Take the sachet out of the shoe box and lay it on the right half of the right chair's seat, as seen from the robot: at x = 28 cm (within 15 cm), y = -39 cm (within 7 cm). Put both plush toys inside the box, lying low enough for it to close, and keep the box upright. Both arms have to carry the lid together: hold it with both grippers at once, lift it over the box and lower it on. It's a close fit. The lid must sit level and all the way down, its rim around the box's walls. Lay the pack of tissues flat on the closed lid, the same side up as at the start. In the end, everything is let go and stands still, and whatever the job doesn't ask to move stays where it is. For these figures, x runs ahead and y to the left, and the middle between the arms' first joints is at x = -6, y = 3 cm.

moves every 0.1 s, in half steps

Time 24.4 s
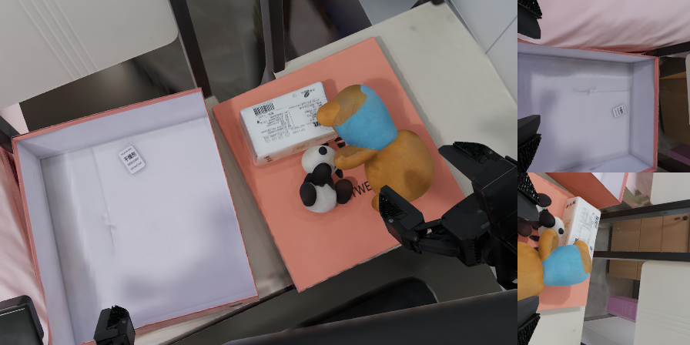C577 R546699298458560568584498555082e608626185 L439699251485584553597501525083e465645146

L503510527500496500462
L508520554500490500462
L516528589503486499466
L520534608503484499479e522548604
L524538620503482497494e519540611
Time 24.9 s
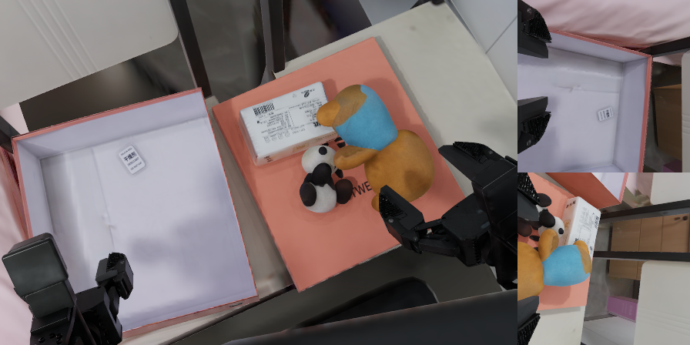C577 R546699298458560568584498555082e608626185 L440706265479584551594502535046e470654162

L523538623505482498500
L523538623503482499500
L524538622503482499500
L523538623503484497500
L522542621503482499500
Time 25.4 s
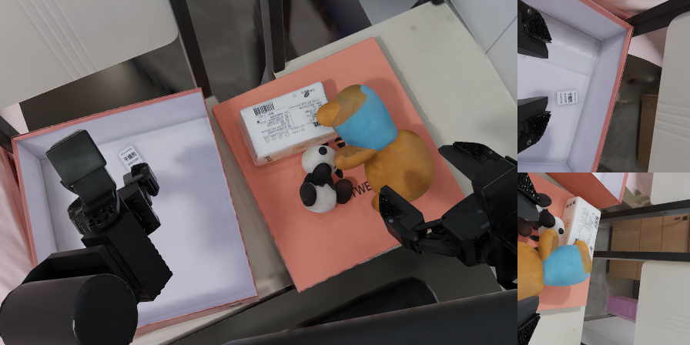C577 R546699298458560568584498555082e608626185 L445718298470583547585500553045e469659190

L514550601497486497500
L508560582492490493500
L495570556484494490500
L490576539480500486500
L486568527483500488500
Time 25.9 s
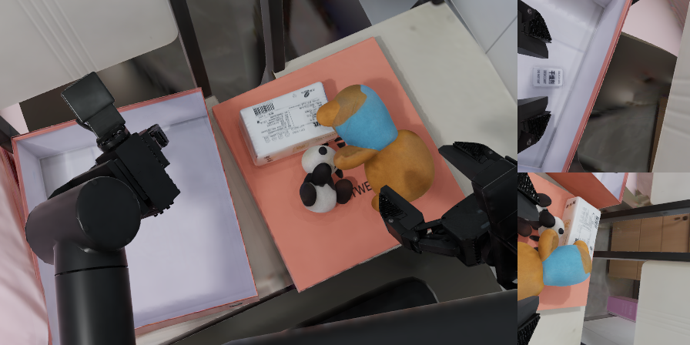C577 R546699298458560568584498555082e608626185 L447734312475590536582500558045e461656211

L486558520486500491500
L494550511493500495500
L495538507
L497522501e479492510
L499506502e481494506
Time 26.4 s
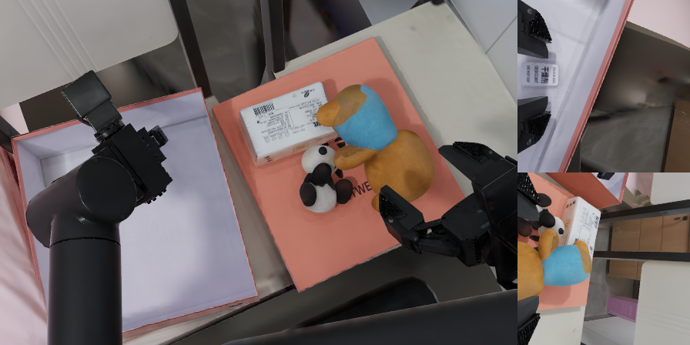C577 R546699298458560568584498555082e608626185 L446746315479593531581499558045e456652220

L493498502
hold
hold
hold
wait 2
L500504500
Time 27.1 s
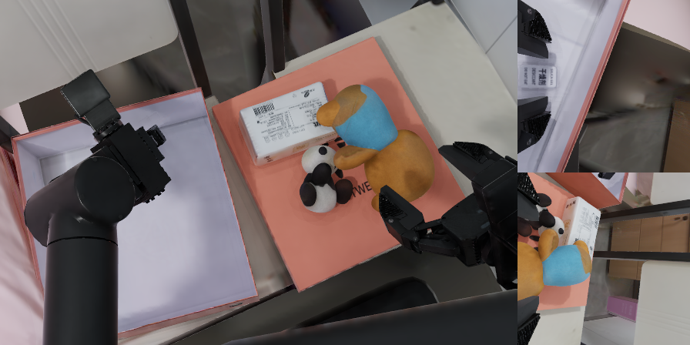C577 R546699298458560568584498555082e608626185 L445746315478592531581500558045e454652220

L501508498
L499508497
L498506499e479494505
L498508499e475492506
L494506498
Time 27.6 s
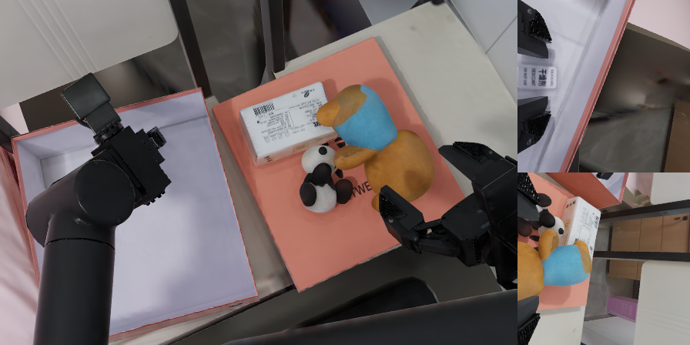C577 R546699298458560568584498555082e608626185 L445747315478592532581499558045e452651221

L499504497
L500504500
L500506500e484492509
L500506500e481490510
L494506500
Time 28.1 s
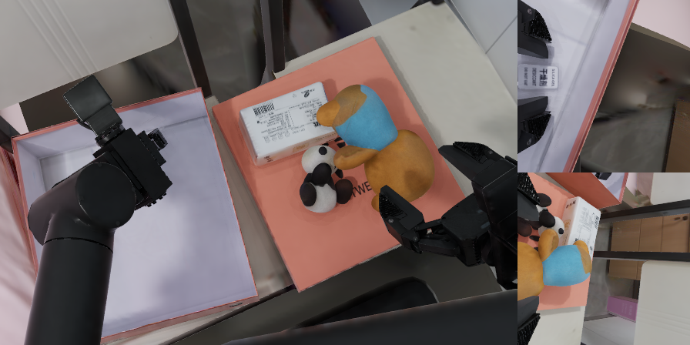C577 R546699298458560568584498555082e608626185 L445749314478592531581499558045e449650221

L497506501
L499506502
L500500500
L500500500
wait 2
L502498501
L502496501
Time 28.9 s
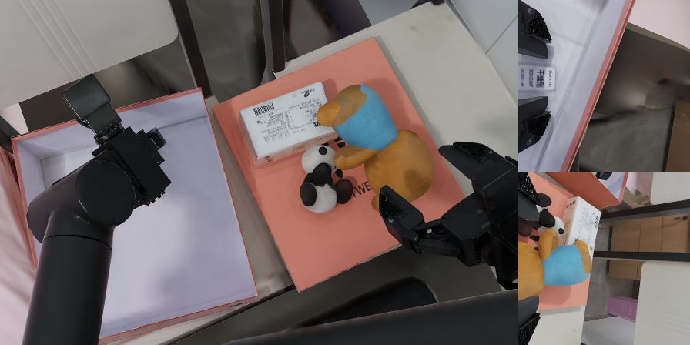C577 R546699298458560568584498555082e608626185 L444749315478592531581500558045e449650222

L502496501500500500476
L500498500502500501476
L501500498500500500481
L499502497500500500492
L499502497500500500494
L499502497500500500494
L499502497500500500494
L501488496500500500504
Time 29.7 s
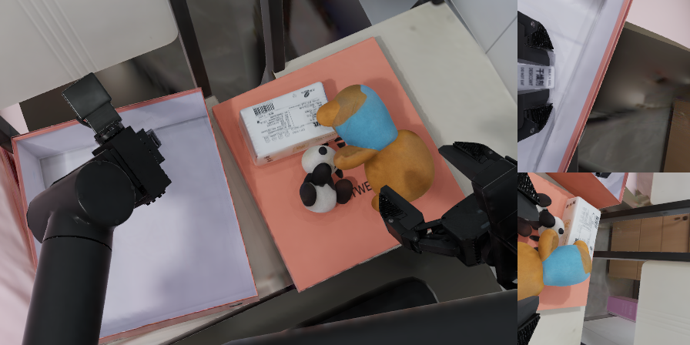C577 R546699298458560568584498555082e608626185 L445748315478592532581499558028e449650222

L502476494
L503454497509500505500e475508463
L505438498517500511500e472514443
L510438491519502513500
L514440490519502513500
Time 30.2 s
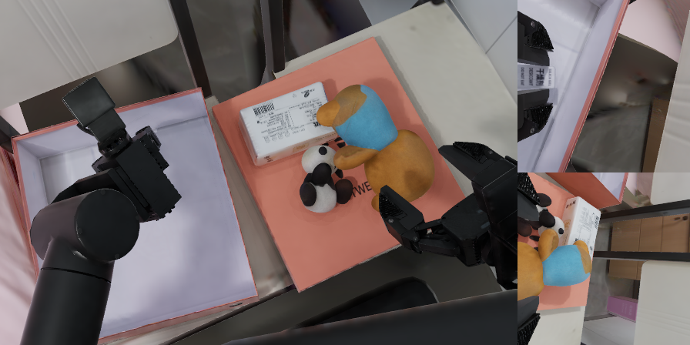C577 R546699298458560568584498555082e608626185 L445735314471586541581500558027e444653211

L507466494512500509500
L505490498
hold
L499496504
L499496504
L499496504
L499496502
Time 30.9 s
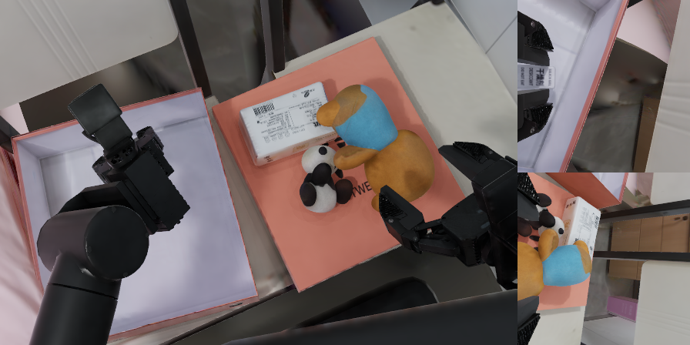C577 R546699298458560568584498555082e608626185 L446733313469584544581500558027e444654207

hold
hold
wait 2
L519478490498510499500
L536456477496522499500
L562442463494532498500
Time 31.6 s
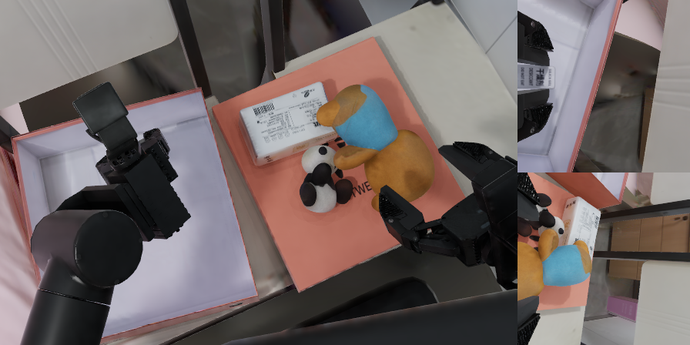C577 R546699298458560568584498555082e608626185 L449727311472585545585500552027e442653205

L577440453494538500500
L591450448492548499500
L595462445489556500500
L599476445489558500500
L603482446490556498500
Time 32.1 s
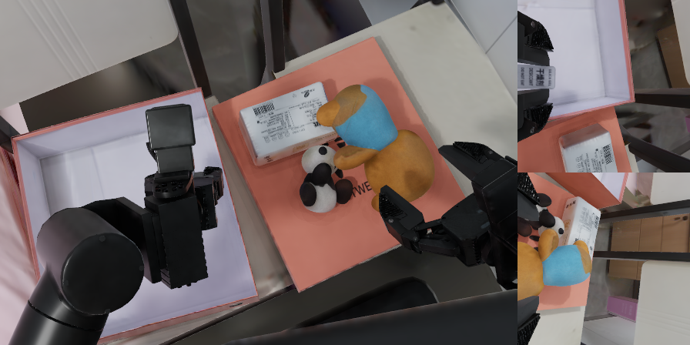C577 R546699298458560568584498555082e608626185 L474716296495589545600503506027e435651203

L607488441487556500500
L606486443489558500500
L607486445490558498500e514496537
L608488444490558498500e514494548
L601510452492544499500
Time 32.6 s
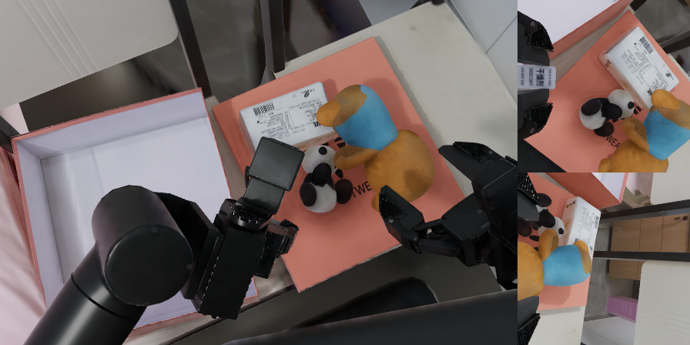C577 R546699298458560568584498555082e608626185 L498714283514593534592501461027e436650211

L591530461494534500500
L577558469496518501500e525502524
L565572479500506500500e527506514
L544568484
L531556486
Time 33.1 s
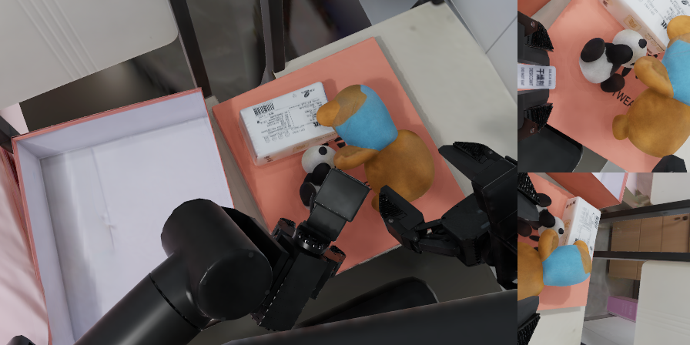C577 R546699298458560568584498555082e608626185 L516727276518594530585500448027e443651216

L520544492
L511536493
L508532496
L505532498
L503520497498500499520
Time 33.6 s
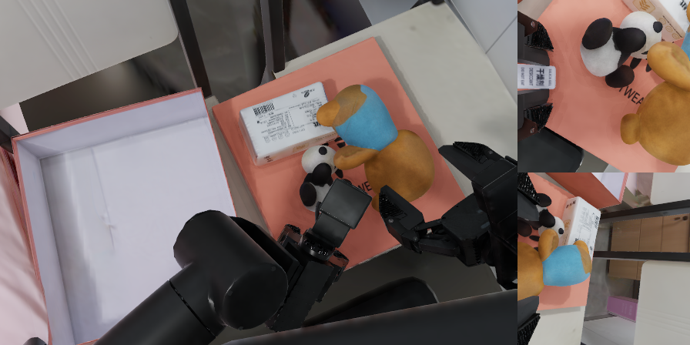C577 R546699298458560568584498555082e608626185 L518737275518594530585500448029e445651216

L503506499498500499520
L504498501500500500516
L504498499500500500507
L504498499
L505500498
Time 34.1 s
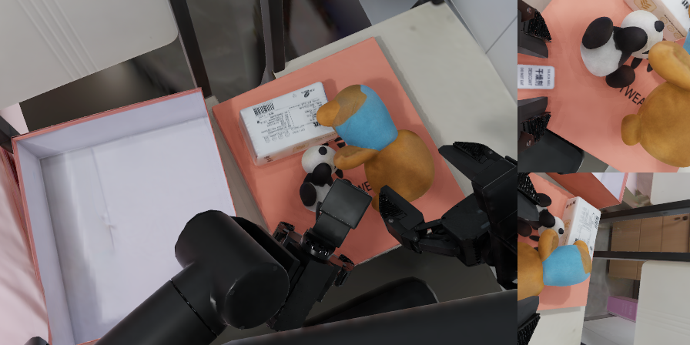C577 R546699298458560568584498555082e608626185 L518737276518594530585500448046e445651216

hold
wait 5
L498476499
L496452499
L496442524500504494528
L492448544499506491528
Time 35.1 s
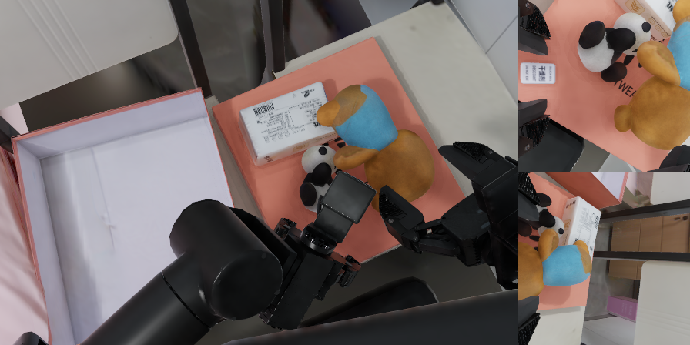C577 R546699298458560568584498555082e608626185 L519730275521594528584497446052e444651217

L487454572500506489522
L491460582498508487509
L493484572500504494500
L497504554501502498500
L503508522
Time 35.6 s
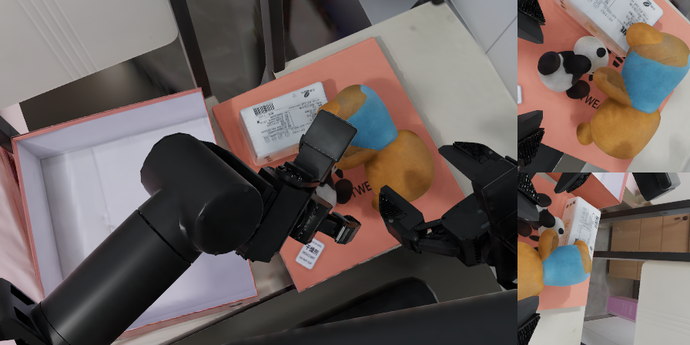C577 R546699298458560568584498555082e608626185 L518725291530592524581489442075e443644229

L498502512
L499500504
hold
L499498504
hold
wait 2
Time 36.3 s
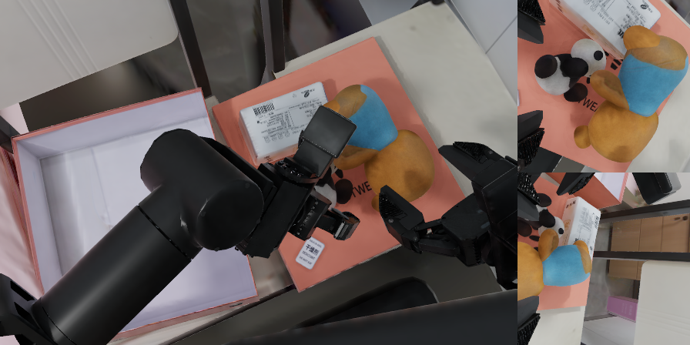C577 R546699298458560568584498555082e608626185 L518725292530592525581489442075e443644229

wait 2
L506524507503500499500
L513546511
L512552507
L517546506
L514542507
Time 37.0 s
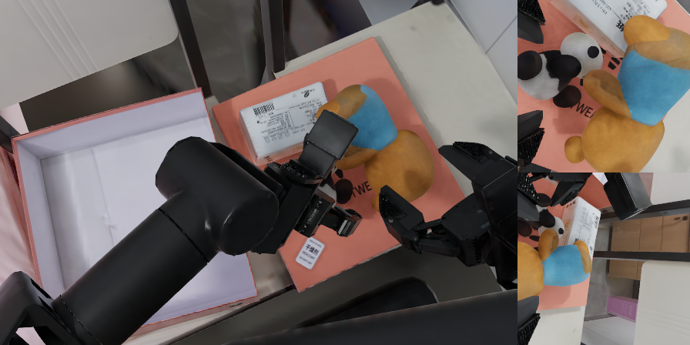C577 R546699298458560568584498555082e608626185 L521735295531592526581489442075e447644231

L514538507
L507522505500500500460
L504508499500500500460
L501502498500500500460
L501502498500500500476
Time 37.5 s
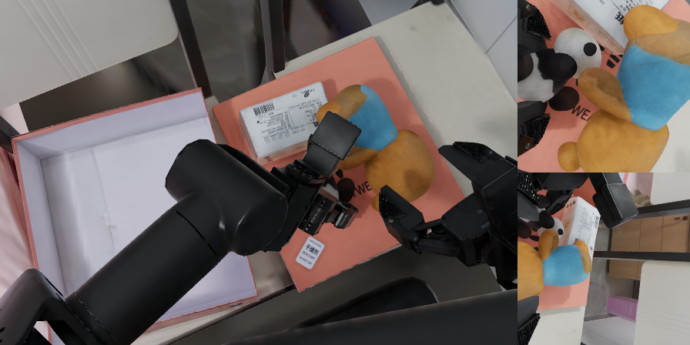C577 R546699298458560568584498555082e608626185 L522738296531591526581490442050e449645232

L501502498500500500480
L501502498500500500480
L501502498500500500480
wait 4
L499480497
L497458497
L497442501
L498438506
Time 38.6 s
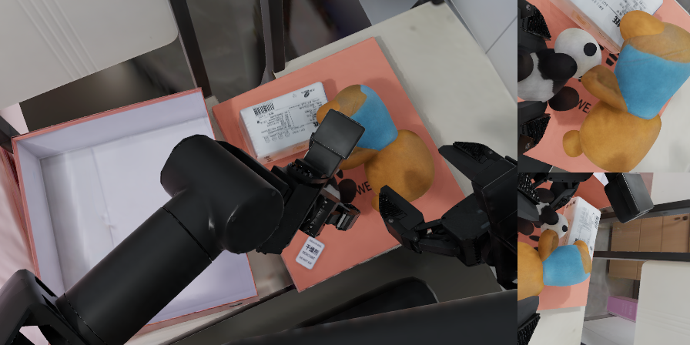C577 R546699298458560568584498555082e608626185 L522731294530592526580490442050e447644231

L498446506
L498456506
L499476504
L499488504
L499496502
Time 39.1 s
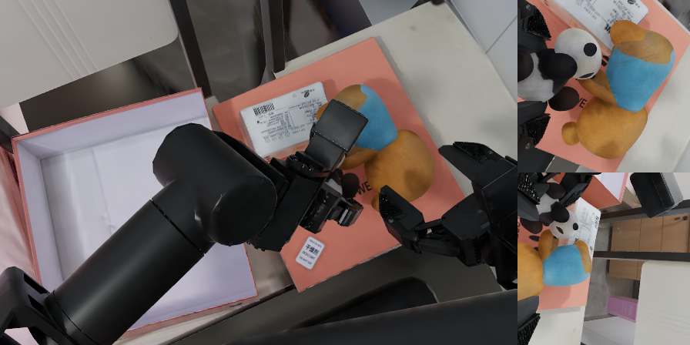C577 R546699298458560568584498555082e608626185 L522724294531591526580490442050e445644231

L499496504
L499496504
L499496502
L499498502
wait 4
L488474498
L474448495
L445436505
L421438512
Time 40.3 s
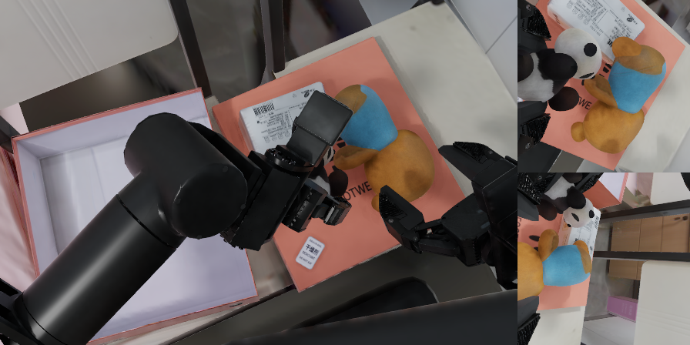C577 R546699298458560568584498555082e608626185 L514714294531592526580489441050e439641230

L390460528
L378480536e415444501
L365492542e417438500
L363492542
L376510538
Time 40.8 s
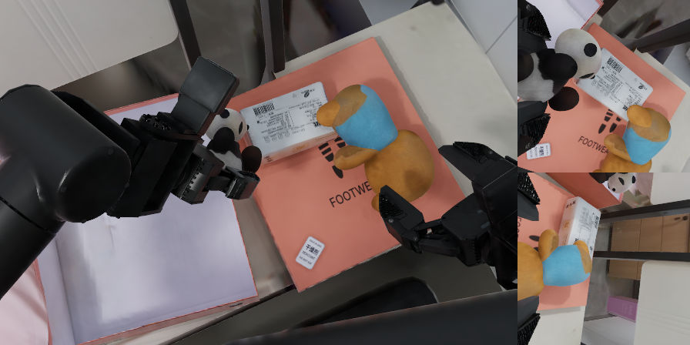C577 R546699298458560568584498555082e608626185 L484710302532591526580488441050e420629228

L384528537
L419558524
L447578517
L477594504
L494598500
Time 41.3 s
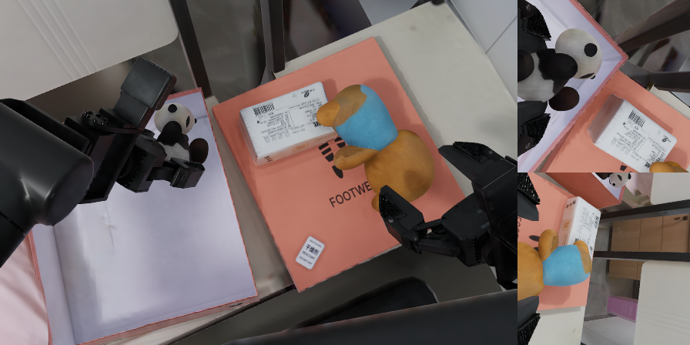C577 R546699298458560568584498555082e608626185 L468724308531591527581490442050e418627228

L501590496
L499576496
L501556498e533528502
L503544497e530524500
L507536498
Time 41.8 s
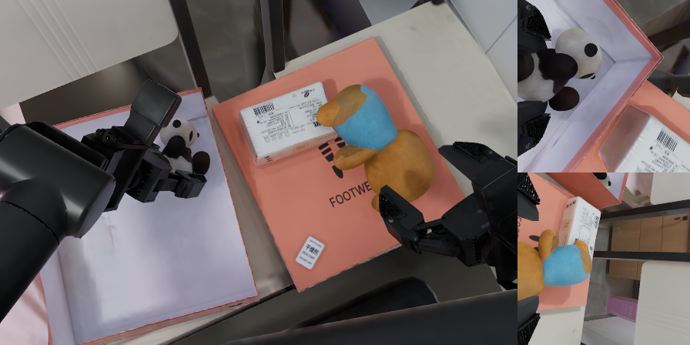C577 R546699298458560568584498555082e608626185 L467741308531591526581490442050e425634229

L504534499
L503522497497500501520
L505510498498500499520
L504502499500500500517
L502500501502500501508
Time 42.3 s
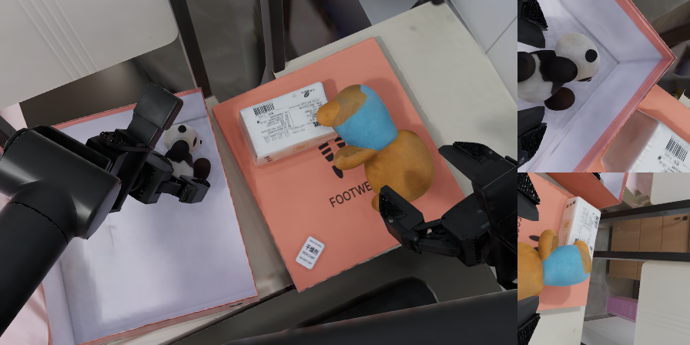C577 R546699298458560568584498555082e608626185 L467745308530592526581490442068e428635230

hold
hold
hold
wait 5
R508486484 L497472497
R514472467 L492444493
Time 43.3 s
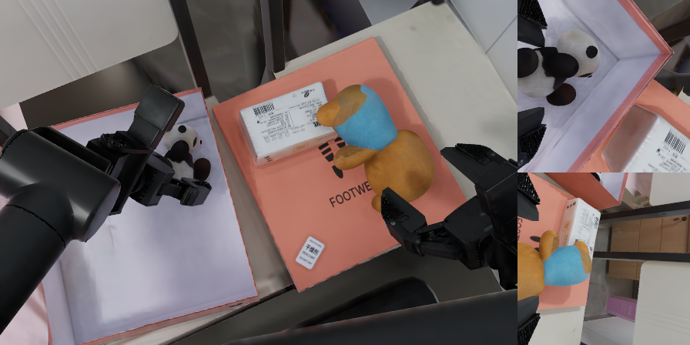C577 R546697296457560568584498555082e609623183 L467742307530592526581490442069e426635228

R520464456e547428487 L500420494499496496514
R522462453e557420495 L512408496499492491514
R518466456 L540398495498486482511
R516472461 L559394496498478476506
R509484480e534460512 L579410493498474471500e506532462
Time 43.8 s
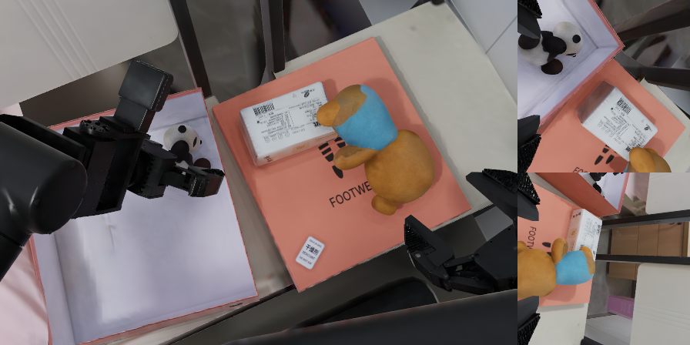C577 R551689287458560568584498554082e617607180 L475718306538588530586478453083e419632222

R505496493e539480527 L587426489496472469500e522546457
L601452486497468463500
L607468488496464458500
L611486481494464457500
Re519496518 L615490482494464457500
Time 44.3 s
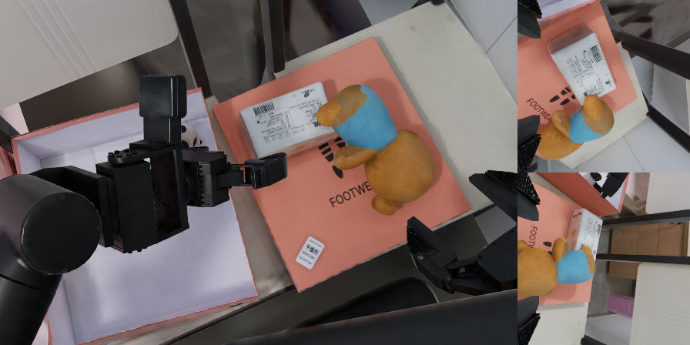C577 R551689286458560568584498554082e622605183 L500708304554573543584449481083e428646209

Re520494520 L617494483494462459500
L619494484494462457500e591558425
L610502485495466460500e593546432
L596512493494468464500
L573530505495482479500
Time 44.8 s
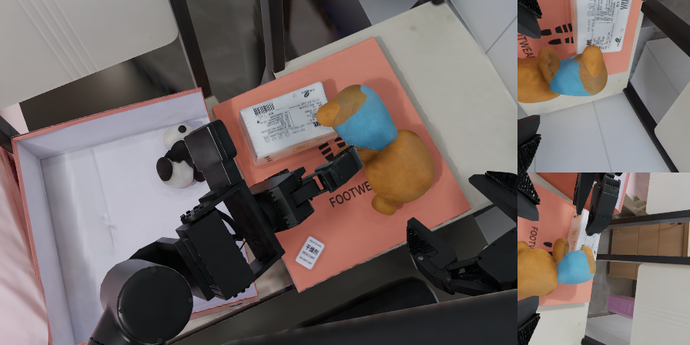C577 R551689286458560568584498555082e624604185 L525709303559556558565424507083e447657194

L558542511498496493500
Re512498513 L539540521
Re512498513 L530536522
L516520514
L507504505e495498515
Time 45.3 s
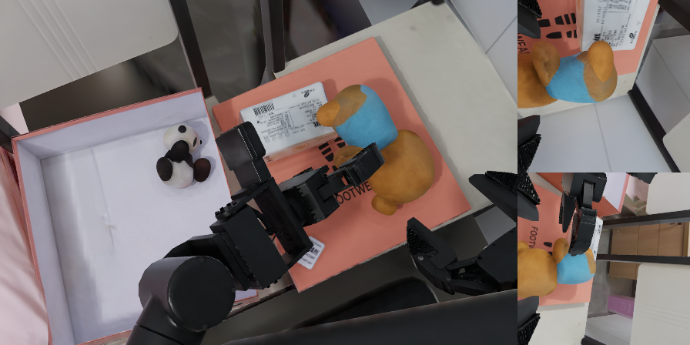C577 R551689286457560568584498555082e625604187 L533717306559555558564423508083e455658198

L504498501e490498509
hold
hold
hold
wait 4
L513512511497500501500
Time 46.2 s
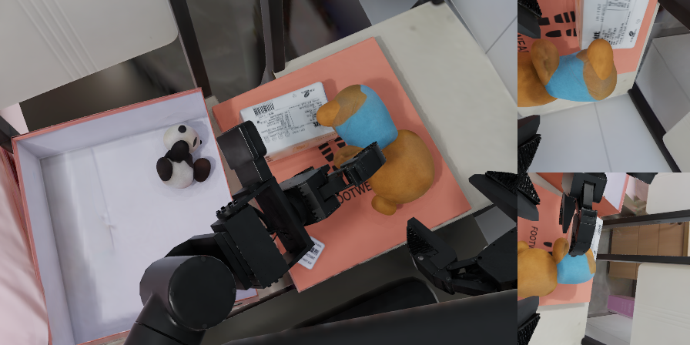C577 R551689286458560568584498555082e625604187 L533718306559556558564423508083e454658200

L525522524
L531522531
L530524530499500502500
L525524526e514492543
L525518526e508490543
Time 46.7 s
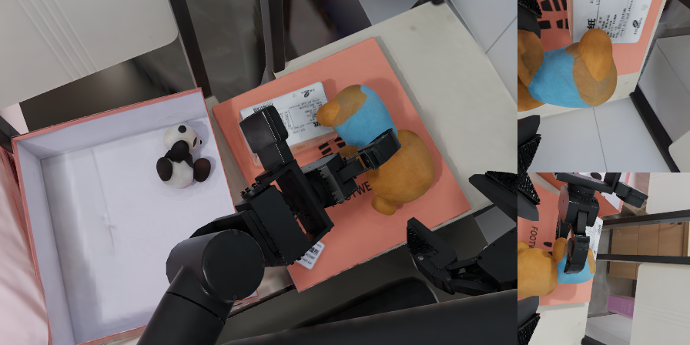C577 R551689286458560568584498555082e625604187 L540724313559557557564424509083e460657209

L521518523
L523516519
L513510511500500500460
L502504505500500500460
L499500502502500501462
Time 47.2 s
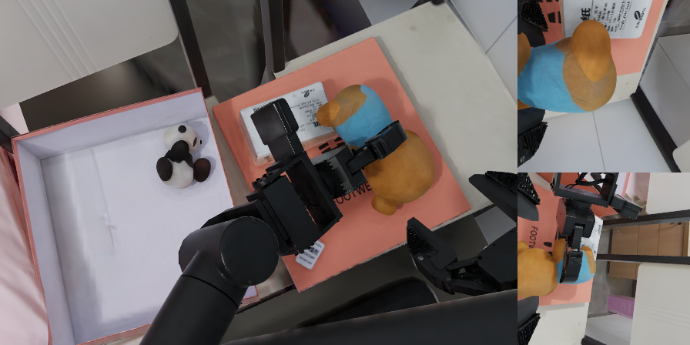C577 R551689286458560568584498555082e625604187 L543727316559557557564424509059e463655214

L501498503502500501476
L500502500499500502489
L498502499499500502490
L498502499500500500490
L500500500500500500490
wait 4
L497480497
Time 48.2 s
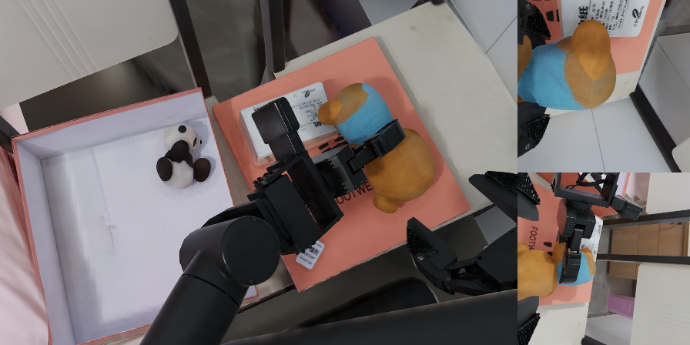C577 R551689286458560568584498555082e625604187 L543726316559557557565425509051e462655214

L495462496
L497446497e464498493
L497440497e461498496
L499448497
L501456498
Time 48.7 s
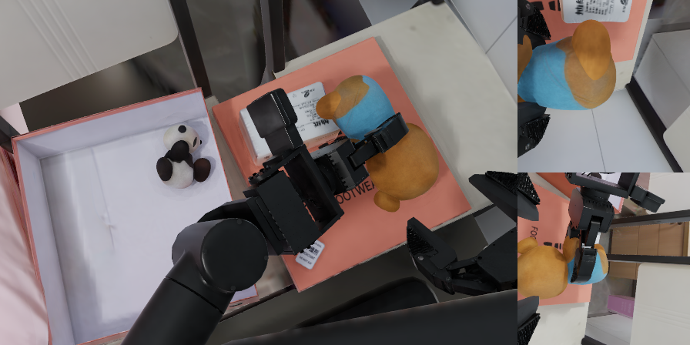C577 R551689286458560568584498555082e625604187 L542715315558558557565425509051e456655212

L501476498
L500490500
hold
L504496501
L504496501
L504496501
L502496501
L502496501
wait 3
L481482493498498499490
L461466484
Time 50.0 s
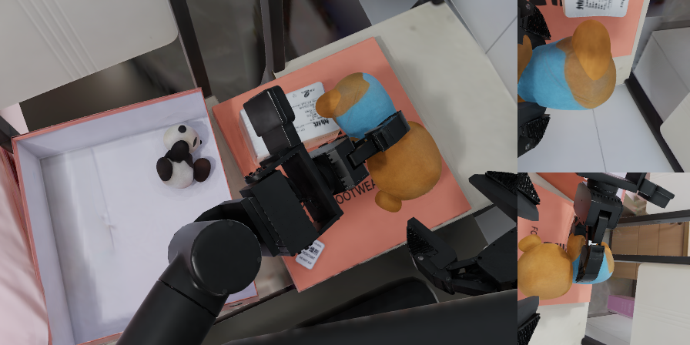C577 R551689286458560568584498555082e625604187 L541711314559557557564424510051e454655211

L434458476496498501490
L422454469494498500490
L406460466492496499490
L397472462489494500490
L383488459487494500490
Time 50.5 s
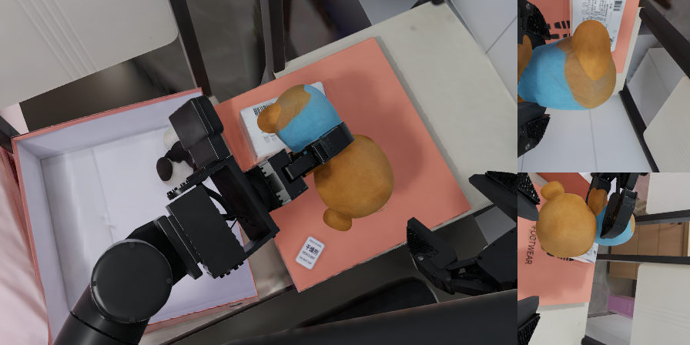C577 R551689286458560568584498555082e625604187 L521701306558560555563424517051e439653201

L379494458488494498490
L373502456487494500490
L374500454487494500490
L373500456487494500490
L375500457487494500490e451460454
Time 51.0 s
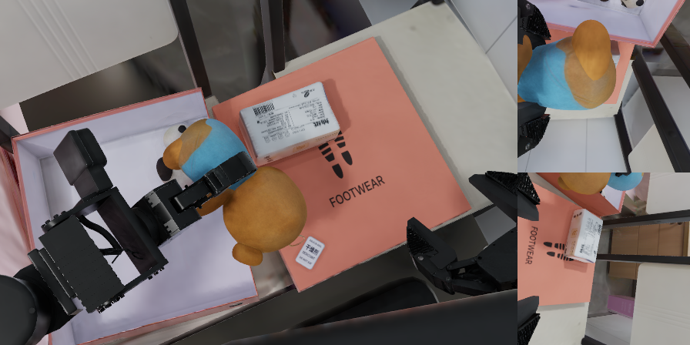C577 R551689286458560568584498555082e625604187 L488699293557565550560425529051e420643188

L375504457487494502490e458462459
L375510458485494501490
L395534468489494500490
L416556478493494502490
L452580487495498502490
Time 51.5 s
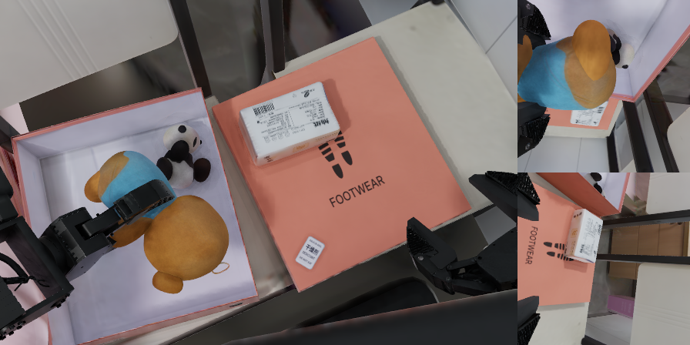C577 R551689286458560568584498555082e625604187 L463707286556569547558428538051e413636182

L472592494
L491592501
L493592502
L493580502
L494568500
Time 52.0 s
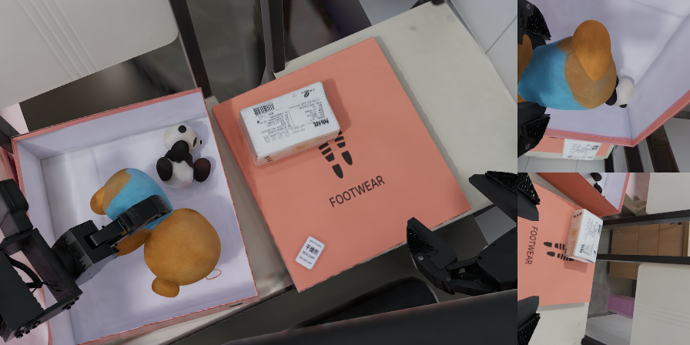C577 R551689286458560568584498555082e625604187 L460728286556569546558428538051e418641188

L495550502e522518521
L497538503e519516518
L497532501
L496534499
L496520501498500499520
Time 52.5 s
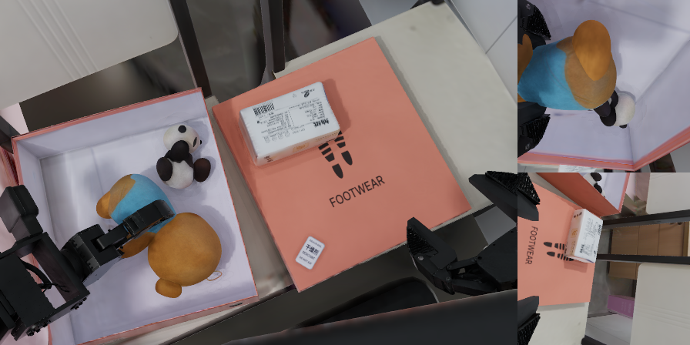C577 R551689286458560568584498555082e625604187 L460737286556569546558428538051e421644192

L497508501498500499520
L496504499499500502516
L499502497499500502507
L499504497
L496504499
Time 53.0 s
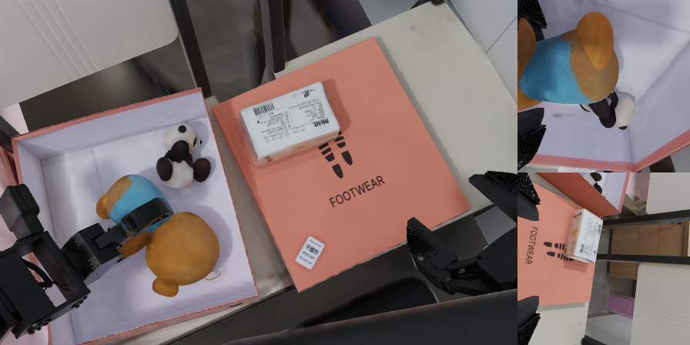C577 R551689286458560568584498555082e625604187 L460737286556569545558428539070e421644193

L496502499
hold
hold
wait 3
R476520506501496496488 L492476493
R453540513502492490488 L485452484
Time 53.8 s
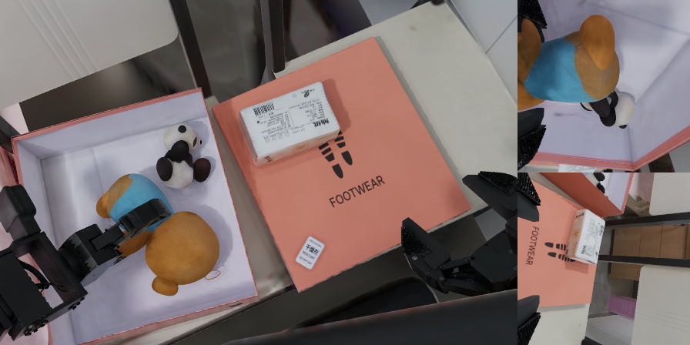C577 R549692286458561567583495556079e624609190 L459734285555570545558429539070e420643191

R422562522503488486489 L492424480504508508500
R403574526503486486494 L508408477505516517500
R392580529503484486500 L523400477506526524460
R390580528504484482500 L525404473507532528460
R390582528504484482500 L518432475509536533460
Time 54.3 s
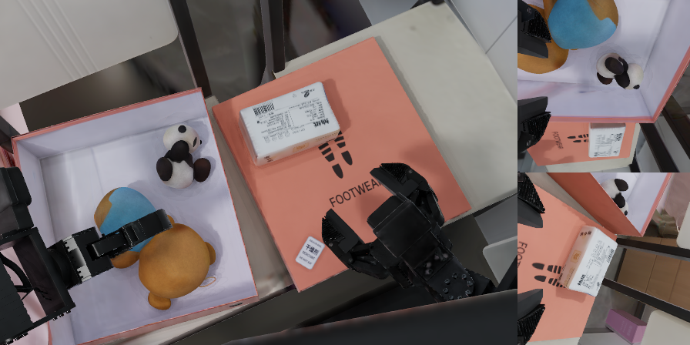C577 R529710292460566564574482565070e616635203 L461714279549578539575439526046e412636183

R388582527504484484500 L508460477510540538464e488490509
R403578520505484487500 L505478474508542541478e495496515
R416574510503482491500 L508478479511540540487
R443564498500480494500 L508480479511540540495
R457550495501480498500 L506484477508542541500
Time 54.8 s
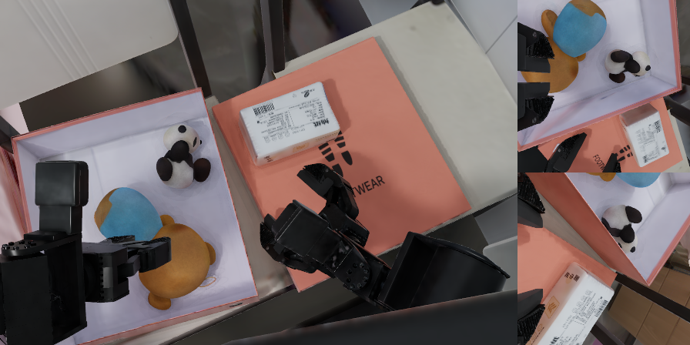C577 R507729295458569559561474575070e600651218 L462707273530590531595471490012e410633187

R480526497500488500500 L506486483507534532500
R494510500 L509488488506526524500
R497498503e503500514 L503494492504514512500
R497498503e504500512 L505498498
R497496503 L500500500
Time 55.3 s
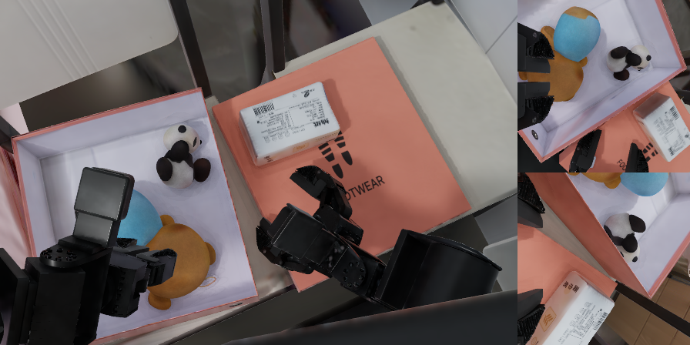C577 R504733295455569557557473578070e600652222 L462705270520593531595490471011e409633190

R497498501
hold
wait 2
R494508500
R490518498
R491522497503502499500
